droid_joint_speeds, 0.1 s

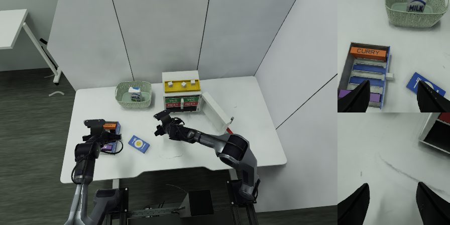R joints 53 114 -75 -38 31 57, 340 45 102, 54 23 -81, 43 -90 3, 53. L joints -2 54 -47 -2 49 2, 257 298 245, 64 -2 -77, -3 -100 0, 53. Camera -99 32 1038, 48 -1 -88, -7 -100 -2

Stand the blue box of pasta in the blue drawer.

[0.22, 0.33, -0.59, 1.05, 0.17, -1.52, 0.28, 0.00, 0.00, 0.00, 0.00, 0.00, 0.00, 0.48]
